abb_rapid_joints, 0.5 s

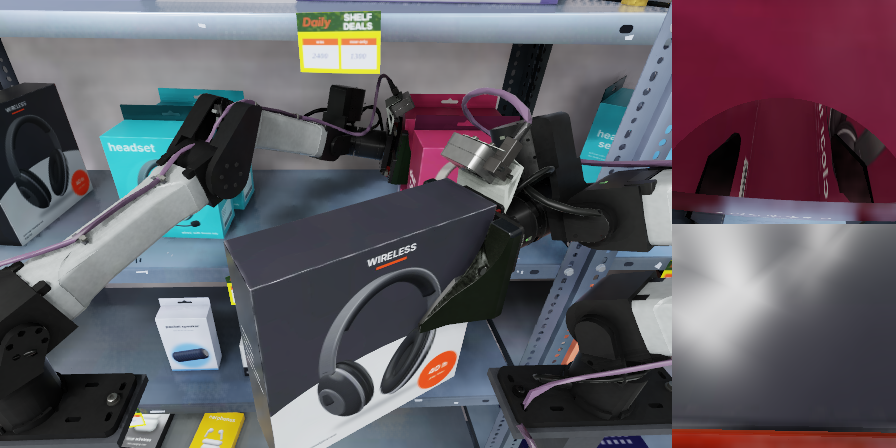R joints 35 40 11 0 -80 -26, 26 -89 155, -46 89 -8, 89 46 -2, 62. L joints -37 165 141 10 59 10, 459 -208 86, -10 -99 -13, -99 10 3, 74. Camera -256 -4 424, 84 -3 -55, -3 -100 1
T_ROB_R: MoveAbsJ [35.4,39.5,11.4,0.2,-80.5,-26.4], vmax, fine, tool0;
T_ROB_R: g_MoveTo 62.2;
T_ROB_L: MoveAbsJ [-36.7,164.7,140.9,9.7,58.5,10.1], vmax, fine, tool0;
T_ROB_L: g_MoveTo 74.5;

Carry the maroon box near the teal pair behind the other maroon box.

T_ROB_R: g_MoveTo 20.5;
T_ROB_L: MoveAbsJ [-36.7,164.5,140.3,10.4,58.0,9.8], vmax, fine, tool0;
T_ROB_L: g_MoveTo 87.0;
